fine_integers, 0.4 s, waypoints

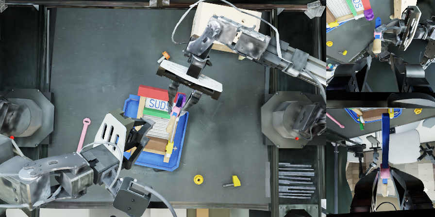R 15 -42 285, -75 32 -57, -39 -92 1, 18. L -28 21 394, 27 -65 -71, 77 -30 57, 36. Camera -4 -1 859, 5 -2 -100, 1 -100 2
1495,-4236,28550,-25827,5367,13465,1763,-2842,2077,39361,20625,11595,-1155,3567

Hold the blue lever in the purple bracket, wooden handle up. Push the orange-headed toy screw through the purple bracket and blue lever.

1514,-4237,28549,-25822,5382,13458,0,-3839,1305,38528,20719,11473,-1096,3536
